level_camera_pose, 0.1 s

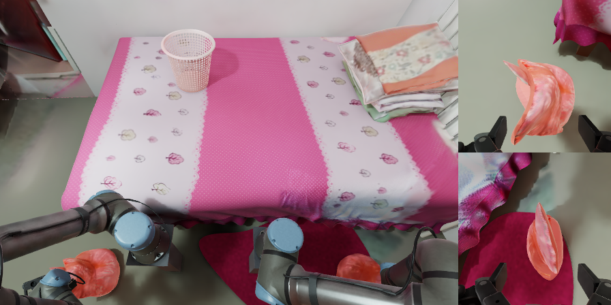R 745 1137 40, 27 85 46, 49 29 -82, 88. L -686 1142 64, -23 88 41, 92 5 39, 88. Camera 1527, 2 83 55, 100 -3 0
R686784260527585546549529418088 L329785266477588541592505539088

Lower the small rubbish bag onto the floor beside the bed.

done
